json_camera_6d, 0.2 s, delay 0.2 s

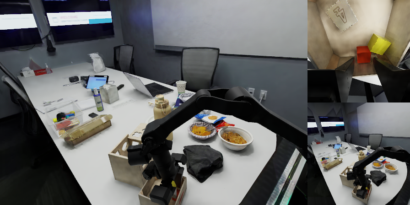R 79 308 583, 34 87 35, 46 -48 74, 38. Camera 575, -10 -90 -42
{"arm": {"position": [0.079, 0.308, 0.583], "rotation": [-0.819, 0.090, 0.566, 0.462, -0.483, 0.744], "gripper": 0.038}}

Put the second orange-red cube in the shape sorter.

{"arm": {"position": [0.081, 0.316, 0.586], "rotation": [-0.820, 0.084, 0.566, 0.462, -0.484, 0.743], "gripper": 0.038}}
